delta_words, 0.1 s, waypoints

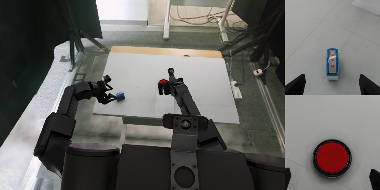R 143 831 676, -25 62 75, 95 1 31, 99. L -158 805 589, 69 64 34, 45 -1 -89, 68. Camera 886, 0 81 58, 100 0 0

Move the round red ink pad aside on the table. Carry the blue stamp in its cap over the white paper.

R left 4 down 18 away 17 tipaway 0 L right 11 down 18 away 8 tipaway 0 close 10
